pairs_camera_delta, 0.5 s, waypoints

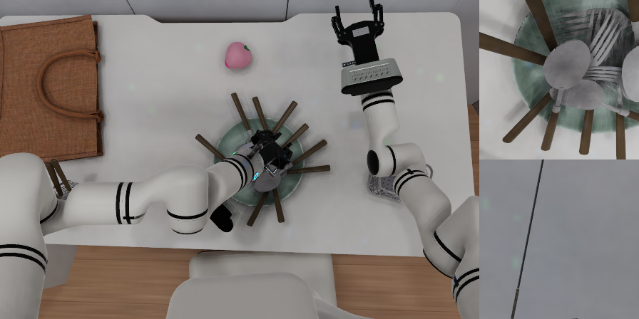R 235 -308 764, -12 -96 24, 95 -19 -27, 62. L 88 -36 787, 50 -30 82, -69 -71 16, 26. Camera 889, -6 -18 -98

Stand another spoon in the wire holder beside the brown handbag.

L: position x=+78 y=+1 z=-4 rotation rx=-9.0 ry=-8.5 rz=+11.3 grip=+1
